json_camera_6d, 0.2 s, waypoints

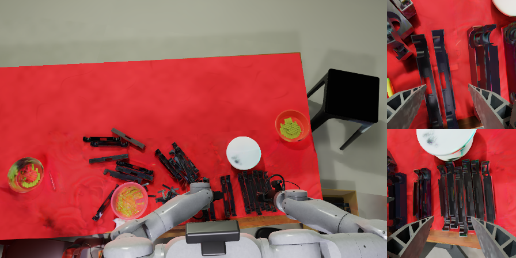R 302 286 1345, -24 9 97, 97 1 24, 50. L 74 312 1431, 18 22 96, 98 -6 -17, 59. Camera 1524, -1 -34 -94
{"right": {"position": [0.302, 0.286, 1.345], "rotation": [-0.009, -0.996, 0.086, 0.971, 0.011, 0.237], "gripper": 0.050}, "left": {"position": [0.074, 0.312, 1.431], "rotation": [-0.018, -0.975, 0.223, 0.983, -0.058, -0.174], "gripper": 0.059}}

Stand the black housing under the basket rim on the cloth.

{"right": {"position": [0.303, 0.286, 1.345], "rotation": [-0.010, -0.996, 0.086, 0.971, 0.011, 0.237], "gripper": 0.050}, "left": {"position": [-0.038, 0.263, 1.436], "rotation": [0.099, -0.976, 0.192, 0.982, 0.065, -0.175], "gripper": 0.060}}
